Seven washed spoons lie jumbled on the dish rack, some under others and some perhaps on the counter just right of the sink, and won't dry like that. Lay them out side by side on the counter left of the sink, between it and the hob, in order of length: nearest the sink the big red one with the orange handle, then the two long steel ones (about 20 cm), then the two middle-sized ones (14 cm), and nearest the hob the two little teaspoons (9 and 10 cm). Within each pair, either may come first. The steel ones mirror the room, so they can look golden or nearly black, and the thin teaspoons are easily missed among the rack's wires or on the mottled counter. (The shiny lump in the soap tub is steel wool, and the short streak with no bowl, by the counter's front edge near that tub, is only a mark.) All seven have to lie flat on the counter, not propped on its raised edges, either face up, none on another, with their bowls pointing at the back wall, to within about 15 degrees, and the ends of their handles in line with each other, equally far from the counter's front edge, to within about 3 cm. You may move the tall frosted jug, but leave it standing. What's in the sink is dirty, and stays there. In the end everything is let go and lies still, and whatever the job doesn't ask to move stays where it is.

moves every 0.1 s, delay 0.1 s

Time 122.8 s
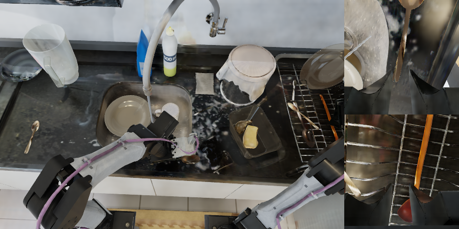C562 R648687346493582556598497517025 L490704317532594512509510401024

R519513492497509501500 L524488505502508495500
R518510493497508500500 L523489505502508496500
R519510493497508500500 L523489505502508496500
R518512491497508501500 L521489504502508496500
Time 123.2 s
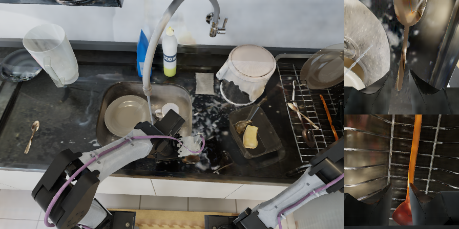C562 R653690347495583556599497512025 L495704318534594509504508400024

R517512491497507501500 L520488504502508496500
R517511491497507501500 L520488504502507496500
R516510491497507501500 L520489504502507496500
R514510491497507501500 L519489503502507496500
